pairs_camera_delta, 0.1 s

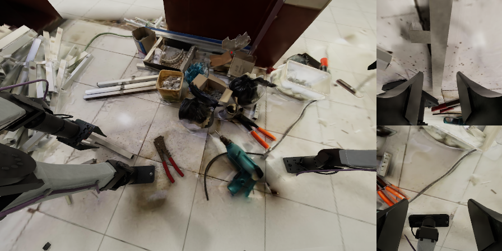R 594 -181 309, -3 -15 99, 100 -3 3, 87. L -400 68 472, 1 38 92, 36 -86 35, 49. Camera 526, 3 -35 -94

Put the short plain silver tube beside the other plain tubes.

R: position x=+0 y=+0 z=+0 | L: position x=-3 y=-1 z=-5 rotation rx=+1.5 ry=-1.1 rz=+2.6 grip=+1
